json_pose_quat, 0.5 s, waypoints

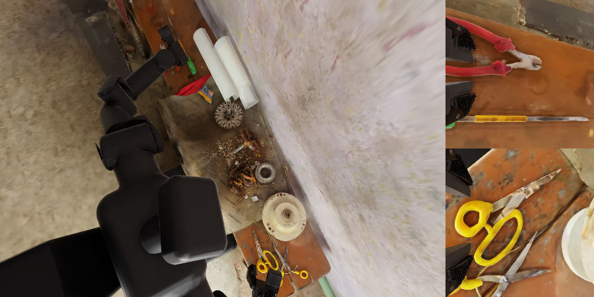R 185 -349 11, 25 25 -93, 72 -69 1, 62. L 230 748 22, -5 49 -87, 99 11 0, 25. Camera 164 18 1130, 8 17 -98, 90 -43 0
{"right": {"position": [0.185, -0.349, 0.011], "rotation": [0.067, -0.904, -0.386, -0.168], "gripper": 0.062}, "left": {"position": [0.230, 0.748, 0.022], "rotation": [0.189, -0.643, -0.722, -0.171], "gripper": 0.025}}

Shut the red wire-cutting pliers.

{"right": {"position": [0.176, -0.357, 0.084], "rotation": [0.068, -0.904, -0.387, -0.167], "gripper": 0.064}, "left": {"position": [0.205, 0.777, 0.052], "rotation": [0.169, -0.689, -0.682, -0.177], "gripper": 0.069}}
